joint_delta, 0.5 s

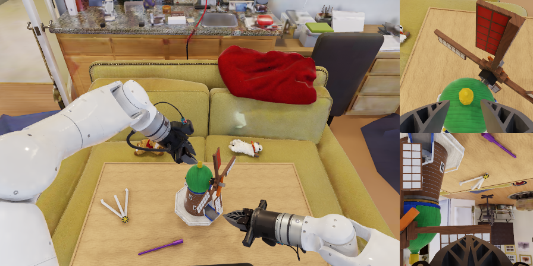R joints -12 6 -16 -130 -116 -3 -19, 373 -99 271, 48 77 -43, -85 53 0, 0. L joints -32 -69 49 -66 -89 14 -58, 539 0 343, 6 -59 -80, -100 -10 0, 29. Camera -36 18 979, 73 -5 -68, -5 -100 2

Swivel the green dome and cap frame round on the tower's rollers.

R501558506483491504460500 L488542497436476510564501
